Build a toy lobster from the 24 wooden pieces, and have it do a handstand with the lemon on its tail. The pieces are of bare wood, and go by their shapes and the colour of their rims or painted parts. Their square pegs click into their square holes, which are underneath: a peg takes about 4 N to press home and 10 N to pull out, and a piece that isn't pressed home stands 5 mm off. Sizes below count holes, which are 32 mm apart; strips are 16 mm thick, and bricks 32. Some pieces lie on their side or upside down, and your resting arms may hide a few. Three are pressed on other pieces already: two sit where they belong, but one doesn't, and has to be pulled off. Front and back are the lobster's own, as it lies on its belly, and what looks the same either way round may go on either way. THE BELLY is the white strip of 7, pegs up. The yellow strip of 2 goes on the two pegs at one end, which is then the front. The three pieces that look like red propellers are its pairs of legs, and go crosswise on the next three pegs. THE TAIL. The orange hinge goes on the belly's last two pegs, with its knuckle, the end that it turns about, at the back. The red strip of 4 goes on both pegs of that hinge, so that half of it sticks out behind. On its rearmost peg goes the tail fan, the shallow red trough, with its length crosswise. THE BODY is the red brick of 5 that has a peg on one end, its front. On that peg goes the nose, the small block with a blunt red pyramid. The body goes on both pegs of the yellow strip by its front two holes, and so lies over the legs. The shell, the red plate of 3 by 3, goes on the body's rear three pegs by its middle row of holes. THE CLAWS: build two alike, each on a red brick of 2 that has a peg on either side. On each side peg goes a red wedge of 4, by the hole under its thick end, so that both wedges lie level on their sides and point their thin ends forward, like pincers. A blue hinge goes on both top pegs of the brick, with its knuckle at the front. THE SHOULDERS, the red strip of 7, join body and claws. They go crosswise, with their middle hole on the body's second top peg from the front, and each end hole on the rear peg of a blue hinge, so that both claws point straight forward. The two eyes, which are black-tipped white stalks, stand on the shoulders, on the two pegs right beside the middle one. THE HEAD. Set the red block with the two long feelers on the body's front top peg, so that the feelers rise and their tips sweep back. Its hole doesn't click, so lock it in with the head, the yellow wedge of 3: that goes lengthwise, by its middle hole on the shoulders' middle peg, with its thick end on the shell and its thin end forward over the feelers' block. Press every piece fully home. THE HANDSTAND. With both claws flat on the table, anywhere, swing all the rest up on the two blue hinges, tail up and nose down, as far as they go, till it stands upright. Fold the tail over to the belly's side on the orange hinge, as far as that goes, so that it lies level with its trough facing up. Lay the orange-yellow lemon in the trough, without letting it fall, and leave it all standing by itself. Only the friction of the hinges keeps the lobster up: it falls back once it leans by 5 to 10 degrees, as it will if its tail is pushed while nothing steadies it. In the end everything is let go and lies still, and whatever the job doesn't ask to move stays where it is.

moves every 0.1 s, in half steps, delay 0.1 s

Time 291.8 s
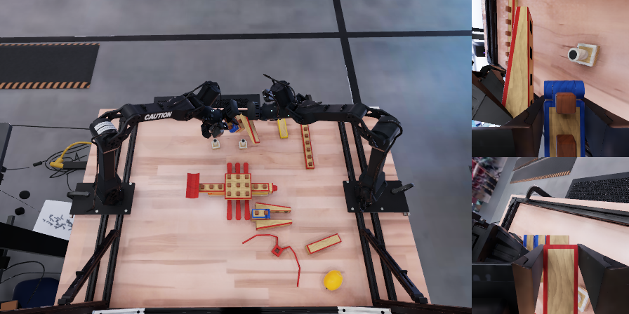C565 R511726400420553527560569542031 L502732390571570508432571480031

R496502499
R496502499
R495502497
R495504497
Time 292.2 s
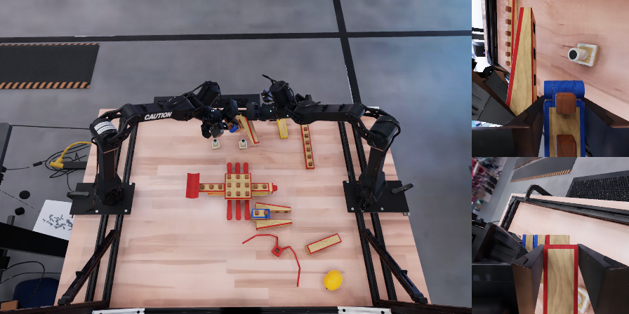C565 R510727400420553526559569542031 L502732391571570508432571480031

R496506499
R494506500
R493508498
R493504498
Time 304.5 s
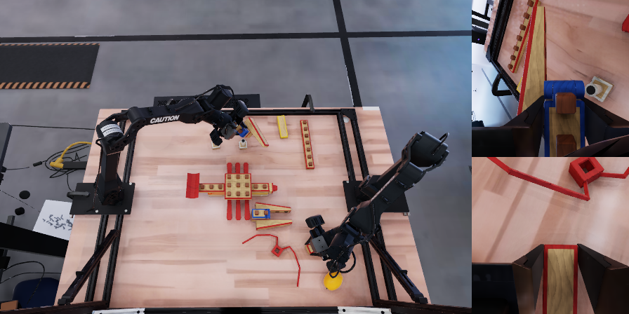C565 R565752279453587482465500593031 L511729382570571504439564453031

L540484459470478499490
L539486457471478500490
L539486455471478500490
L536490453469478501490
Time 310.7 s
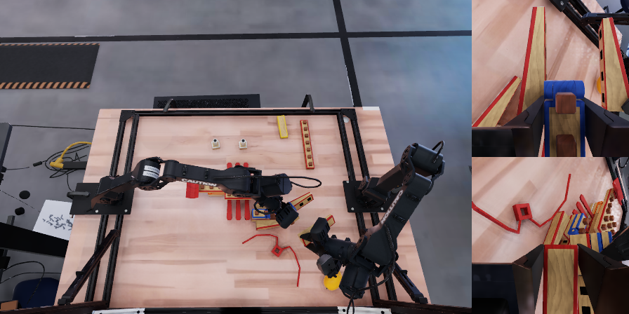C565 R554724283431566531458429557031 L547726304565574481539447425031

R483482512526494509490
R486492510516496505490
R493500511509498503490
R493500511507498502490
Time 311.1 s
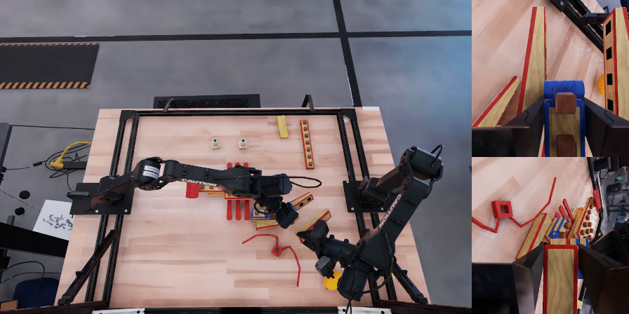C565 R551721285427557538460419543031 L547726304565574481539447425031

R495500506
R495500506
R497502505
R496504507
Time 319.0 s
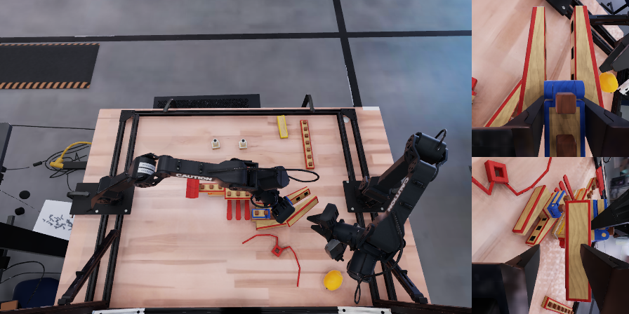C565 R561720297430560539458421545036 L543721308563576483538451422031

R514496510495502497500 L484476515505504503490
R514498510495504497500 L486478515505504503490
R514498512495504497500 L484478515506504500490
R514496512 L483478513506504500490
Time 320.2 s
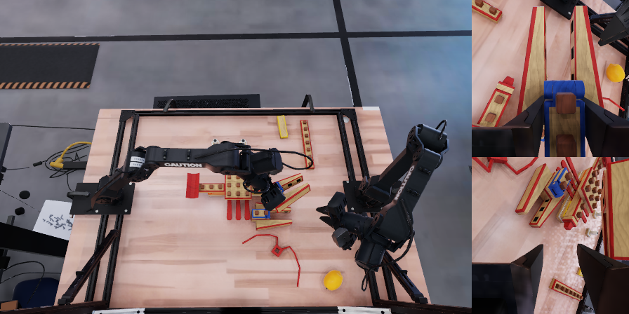C565 R568718304436566540458427554033 L534709317558581488534462414031

R514498512495504497500 L484478517507504502490
R512498511497504497500 L485482513504504501490
R514496510497504497500 L485484513505504503490
R514496512494504495500 L484482517507506502490
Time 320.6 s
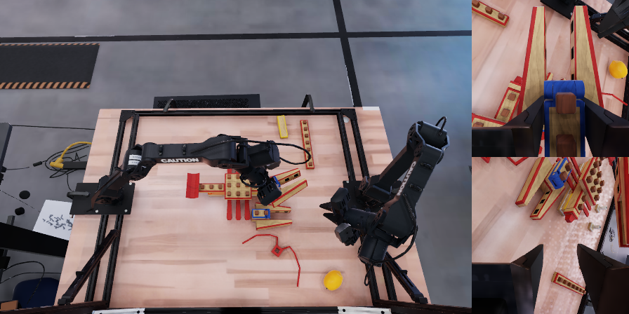C565 R571718306439568540458429557033 L531705320556582489532466412031

R517496514494504495500 L483482520507506504490
R512498511 L488488514505504503490
R515498514495504497500 L488494514505504503490
R518498518493504496500 L485500519506506505490
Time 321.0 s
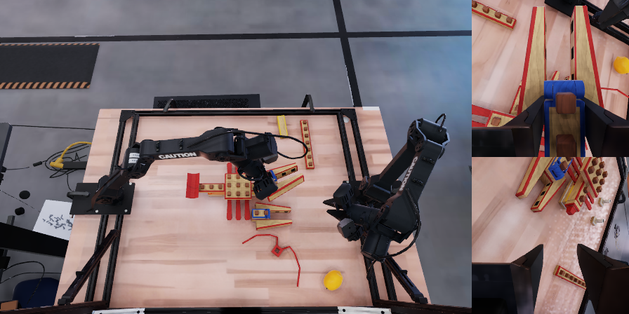C565 R574717309441571539458432560033 L528703324554583491530470410031

R523496520493506496500 L482496524508506506490
R523496520494506495500 L484494524508506506490
R512498511 L490496514505504503490
R512498513495504497500 L493502512504504505490
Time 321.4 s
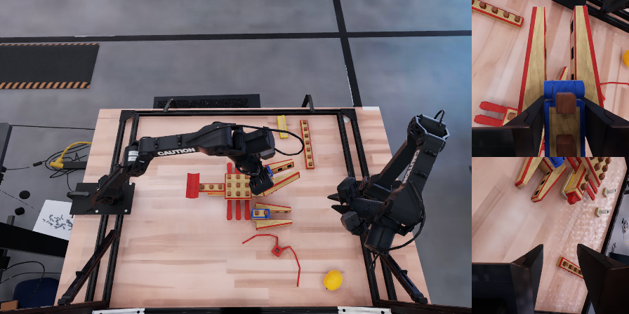C565 R578717313445574539459435564033 L525702328551586493528475407031

R516498518493506496500 L493510519504506507490
R519498521493506496500 L491512524507506508490
R519498521493506496500 L491514524507508508490
R516498518493504496500 L493510519504506507490
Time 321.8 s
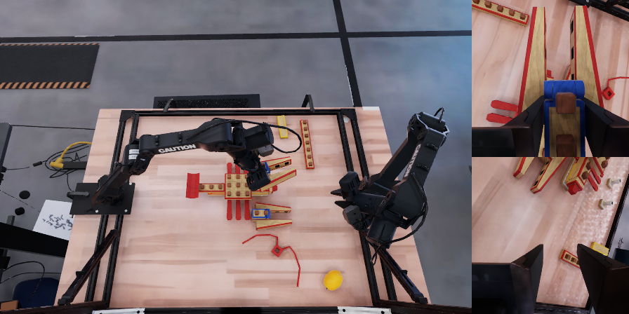C565 R581716316448577538459439568033 L524704332548587494525479405031

R516498518491506497500 L498510520504506507490
R517500522490506495500 L500514521506506506490
R516500524488508495500 L501516523506508506490
R516498524488508495500 L499516525506508506490
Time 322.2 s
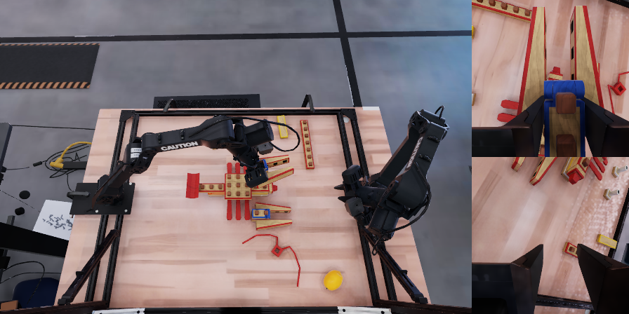C565 R585716320452581535461445574033 L523707336545589495522484404031

R510498514493504498500 L500508515504504505490
R509500516495504497500 L504510513503504503490
R509500522494506495500 L507514517505506503490
R511502528493506496500 L508518520506506505490
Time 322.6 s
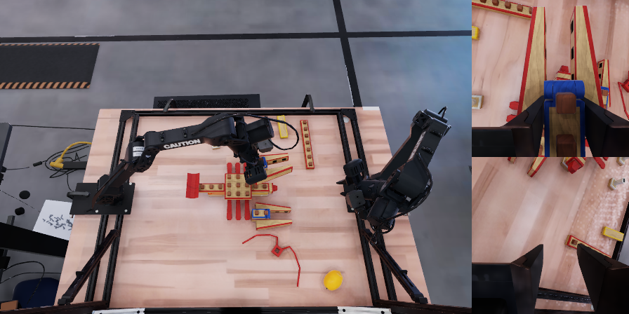C565 R587716324456583532464450579033 L523710339544590496518487403031

R512502526494506495500 L507520523506506505490
R511502522494504495500 L505514517503506503490
R509502522496504495500 L505516517503506503490
R508504527496506495500 L507520515504506505490
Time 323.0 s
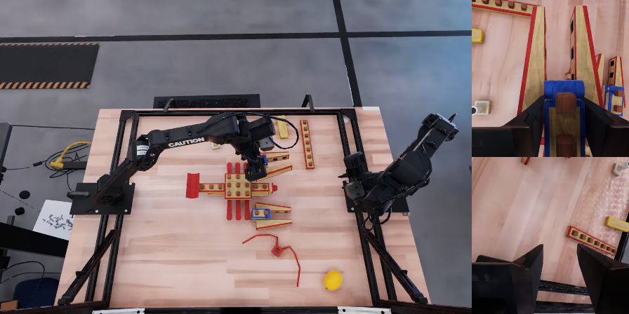C565 R589717329460586531465455582033 L524713343542591497515490402031

R508504527496506493500 L507524517504504505490
R508504527498506492500 L507524517504504505490
R508504527498504492500 L507522517504506505490
R507502523498504494500 L507518515503506503490
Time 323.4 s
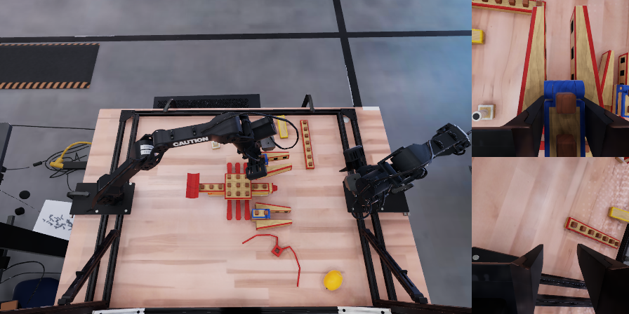C565 R591717335465589530467459585033 L524718346540591498512493401031

R505504524496504495500 L504520513501504504490
R501504525494504495500 L504520513502504506490
R499504530495506497500 L505524515502504506490
R498506528497504497500 L504524513504506505490
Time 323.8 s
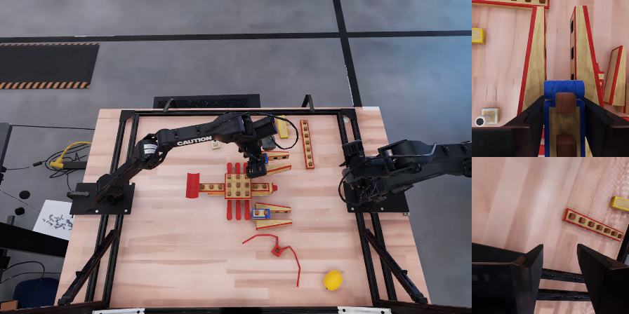C565 R592718339470591528469463588033 L525722349539592499509495401031

R499506523497506497500 L503520511502504506490
R496506522496504495500 L503516510
R493506525494504495500 L504516507501504504490
R492508528495504497500 L502516508
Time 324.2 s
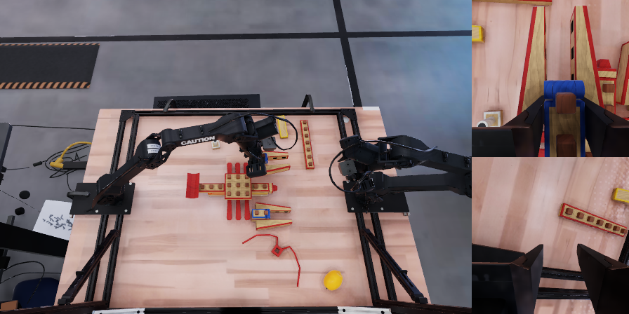C565 R592720344474593526472467590033 L525727351537593499507496400031

R492508528495504497500 L502514508501504504490
R492508528494506495500 L502516508
R494508527494506495500 L502516508501502504490
R491506526495504497500 L502514506
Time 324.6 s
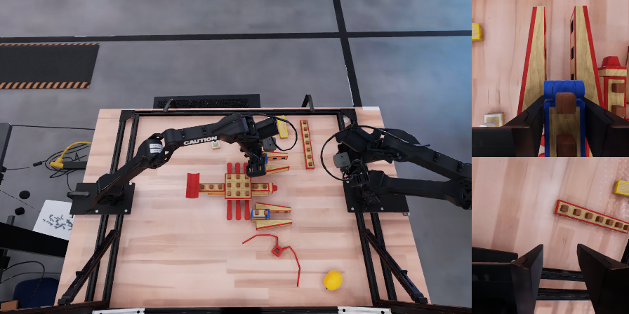C565 R591722350478595523475471592033 L525730352535594499505497400031

R492506528495504497500 L502516508501502504490
R493504519 L503510503
R493506519497504497500 L503508503
R492508521494506495500 L504510505
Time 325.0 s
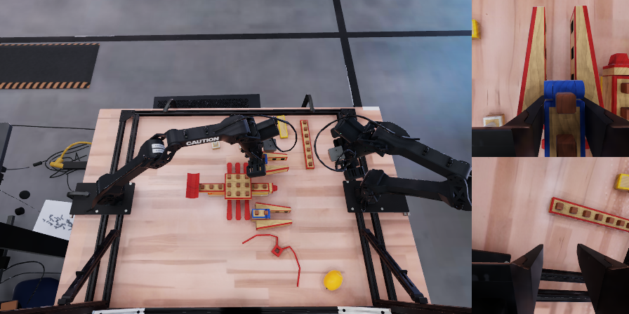C565 R589723354481596520476476594033 L526733353534594499504498400031

R489508526494506495500 L505512503501502502490
R487508527495504497500 L505512503
R489508526495504497500 L503512503
R489510526494506495500 L504512505500502500490
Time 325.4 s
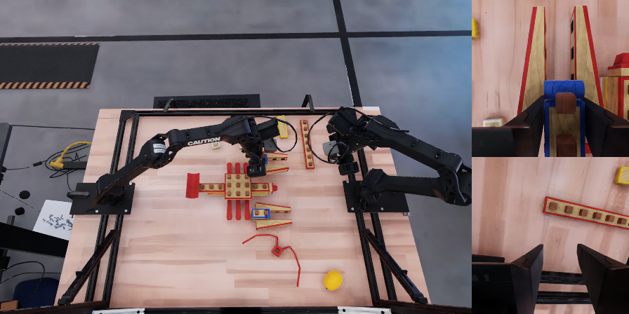C565 R587725359485597516480481596033 L526735354533594500503498400031

R489510524494506495500 L503512503
R487508527495506497500 L503512503
R493504517 L502508501
R493506517498502499500 L502510499
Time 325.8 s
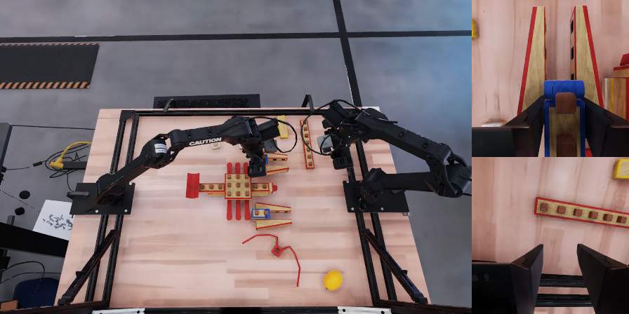C565 R585727363488598513483485597033 L527737355533594500503499400031

R489508520497504497500 L502514499
R487508525494506495500 L502516499
R487508525494504495500 L500518500
R487510527495506497500 L500518500
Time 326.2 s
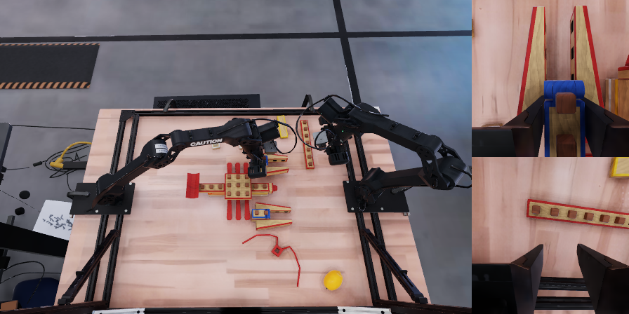C565 R584729367491599510486488598033 L527740355533594500503499400031

R487510525495506497500 L502516499502502499490
R487510527495506497500 L502514499
R487508527494504495500 L502514501
R493506517 L501508502
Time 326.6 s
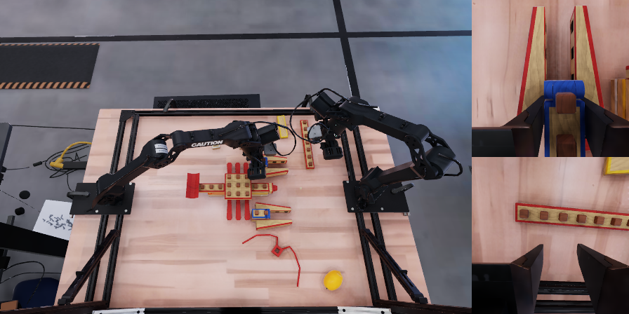C565 R581732372494600507489493599033 L527743355533594500502499400031

R490506516498504499500 L500506500
R491510517497504497500 L499504498
R488510522497504497500 L499504498
R489508520495504497500
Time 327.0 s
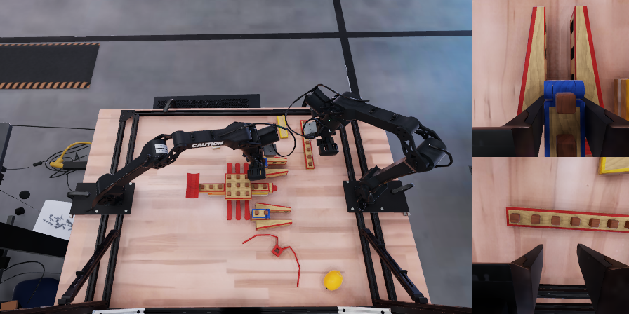C565 R579733376496600504492496600033 L527745355533594500502499400031

R489506518 L500504500
R491506517498504499500 L500502500
R492506515 L500502500
R491506513498504499500 L500504500
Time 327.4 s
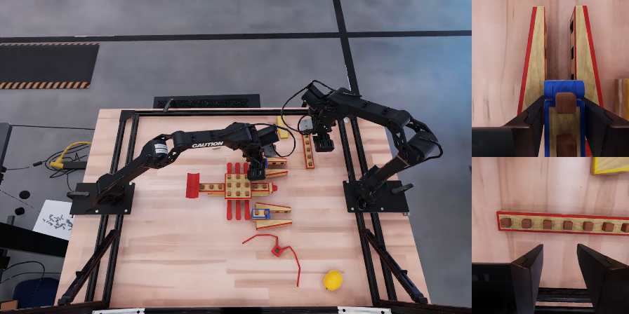C565 R578735379498600502494498600033 L527746355533594500502499400031

R493506511
R493504511498502499500 L501500502
R496506507
R495506506
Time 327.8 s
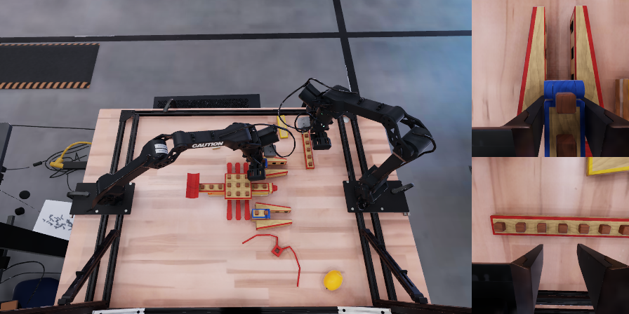C565 R577736381500600500496500600033 L527746355533594500502499400031

R497508505
R497508505
R497508503499502498500
R497510503
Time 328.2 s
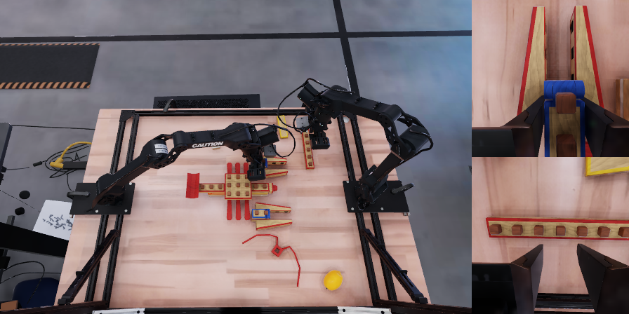C565 R576738382500600500496500600033 L527746355533594500502499400031

R497508505
R497508505
R497508503
R499506502
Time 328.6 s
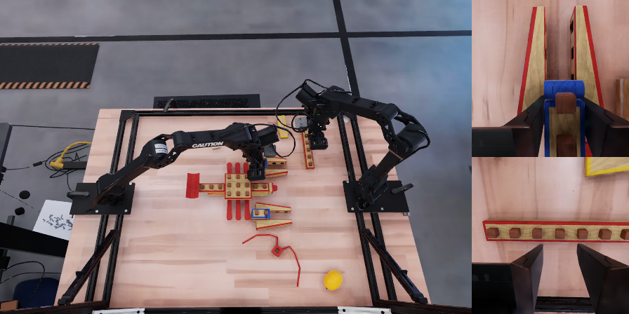C565 R575740383500600499498501600033 L527746355533594500502499400031

R499506502
R499506502498500501500
R498504501
hold
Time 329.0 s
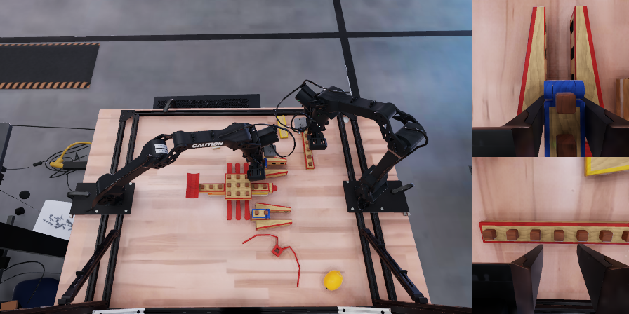C565 R576741383500600499498501600033 L527746355533594500502499400031

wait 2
L502504499
L502508499499500498490
L502508499
L499506498
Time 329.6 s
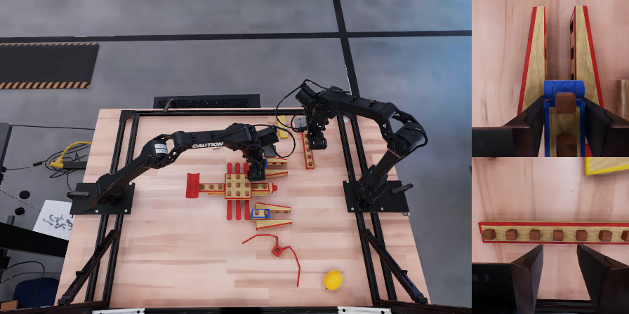C565 R575741383500600499498501600033 L527747355534594500502499400031

hold
hold
hold
L499498502
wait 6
L500500500502500499519
L501500502502500499519
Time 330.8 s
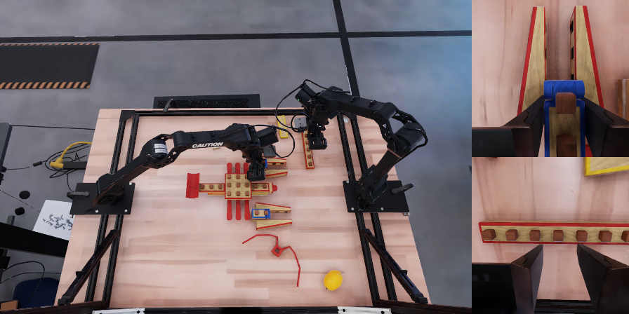C565 R575741383500600499498501600033 L527747355534594500502499400031

L500500500500500500517
hold
hold
hold
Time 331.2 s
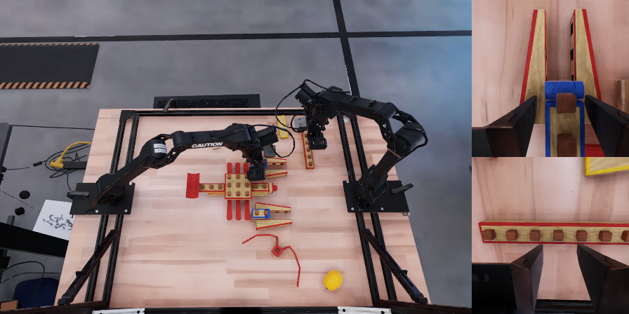C565 R575741383500600499498501600033 L527747355534594500502500400049

hold
L490476501
L480450504
L469426516502498499500
L466416527
L462416541500496500500
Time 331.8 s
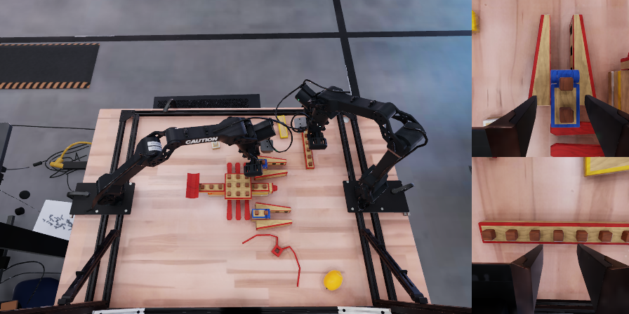C565 R575741383500600499498501600033 L523737357534594501502500400049

L458424548
L459448552500496500488
L463466549502496499488
L469494543502496501492
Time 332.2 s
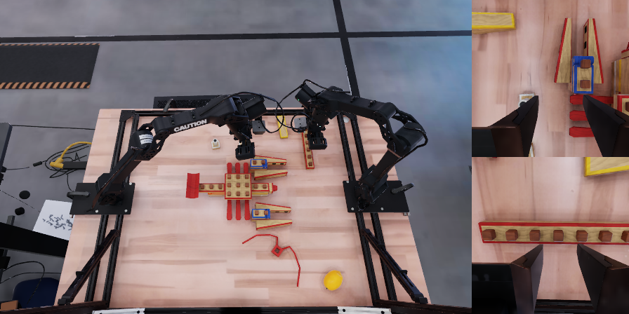C565 R575741383500600499498501600033 L516723367534594502505500400042

L473508535
L481516527500498500500
L486516521
L487516519
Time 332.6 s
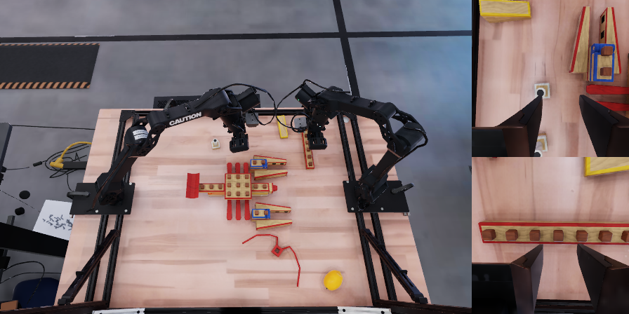C565 R575741383500600499498501600033 L511725374534594503507501400037

L489516518
L490518516500498500500
L490518516
L490520514
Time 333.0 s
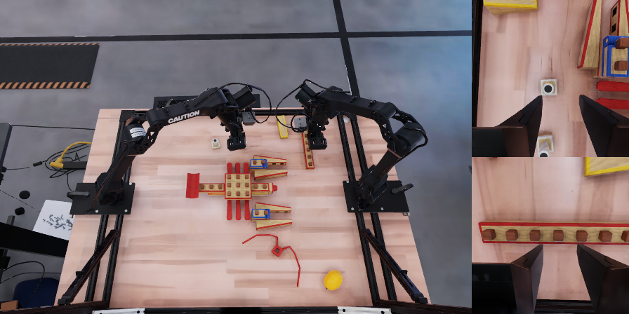C565 R575741383500600499498501600033 L508728377534594503508501400037

L491520513
L496512507
L497512505
L497514505
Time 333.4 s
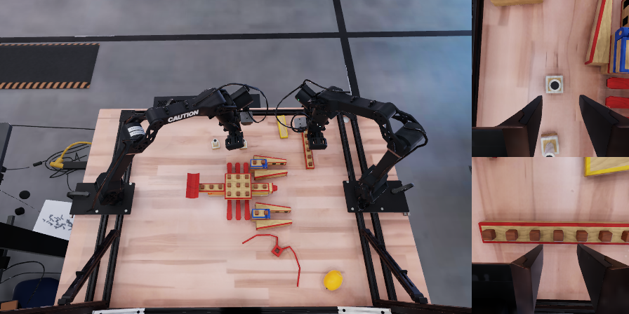C565 R575741383500600499498501600033 L507732379534594503509501400037

L498514507
L499508502
L501506502
L501508502
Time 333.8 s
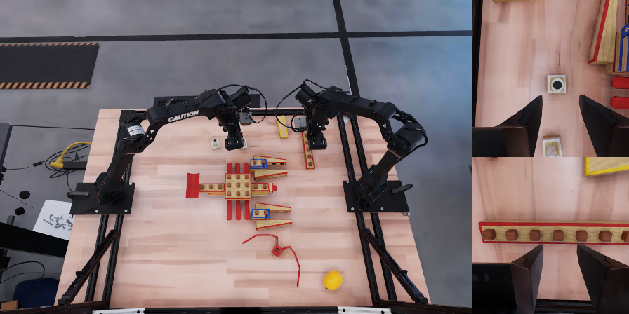C565 R575741383500600499498501600033 L506734380534594504509501400037

L501510502
L501512502
L501512502
L500508500
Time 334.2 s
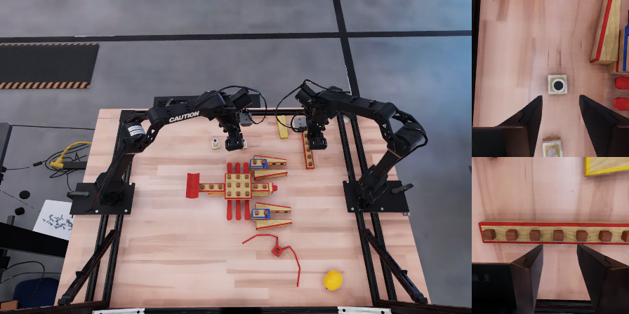C565 R575741383500600499498501600033 L507736380534594504508501400037

hold
hold
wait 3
R500508500
R501516502
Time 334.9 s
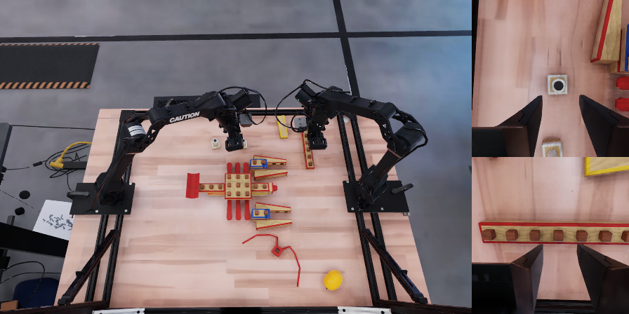C565 R575741383500600499498501600033 L507736380534594503508501400037

R500520500
R500518500
R500516500
R498514501
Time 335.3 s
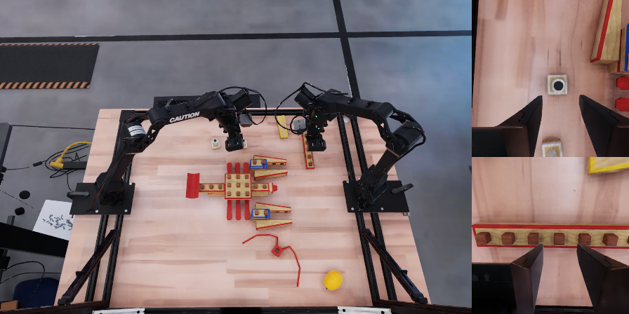C565 R575745383500600499498501600033 L507736380534594503508501400037

R499512498
R499510498
R500510500
R500510500
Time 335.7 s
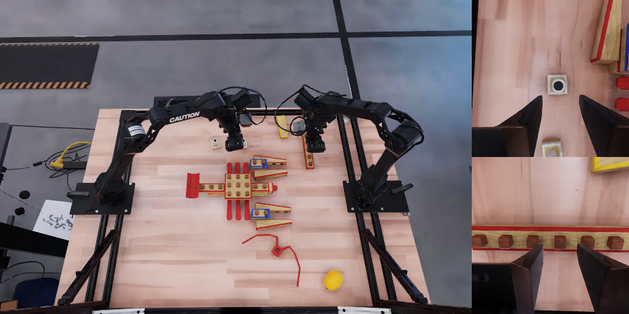C565 R575747383500600499498501600033 L507736380534594503508501400037

R500510500
R498510501
R498510501
R499512498
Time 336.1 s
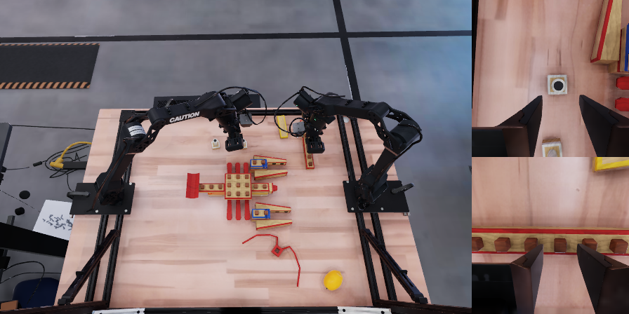C565 R575749383500600499498501600033 L507736380534594503508501400037

R502510499
R498508501
R498508501
R500510500
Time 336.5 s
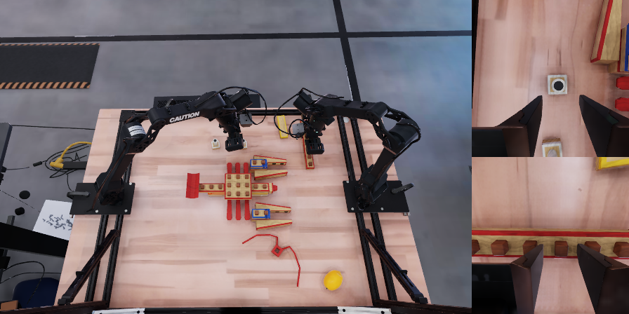C565 R575751383500600499497501600033 L507736380534594503508501400037

R500506500
hold
R500500500500500500468
R500500500500498500468
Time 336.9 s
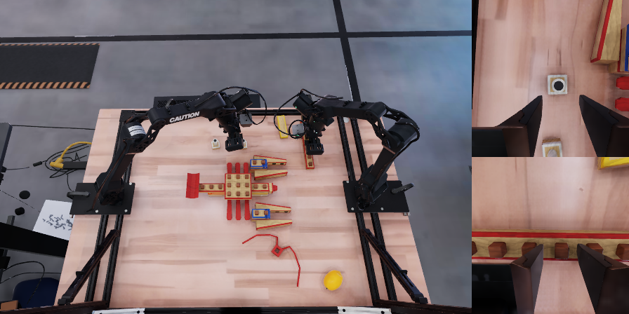C565 R575752383500600499497501600026 L507736380534594503508501400037

R500500500500500500481
R500500500500500500488
R500500500500500500488
R500500500500500500488
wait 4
R497474497
R496448495
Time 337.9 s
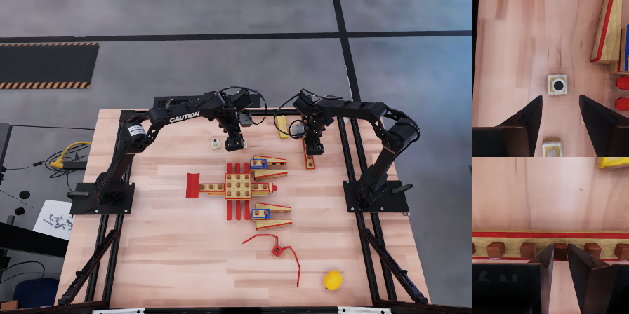C565 R575751383500600499497501600013 L507736380534594503508501400037

R477438480
R462446465
R463466467
R476484476
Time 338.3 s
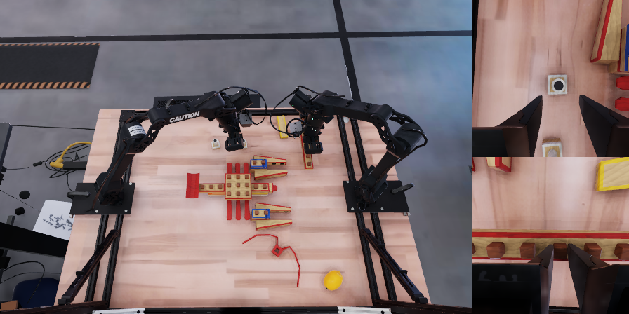C565 R570741378501600499497501600013 L507736380534594503508501400037

R480492481
R480492481
R478492482
R479492479
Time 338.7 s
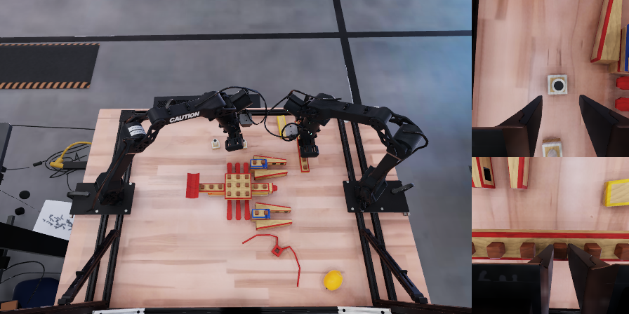C565 R566739374501600499497501600013 L507736380534594503508501400037

R480490481499500502490
R480492481
R486494490
R486494488
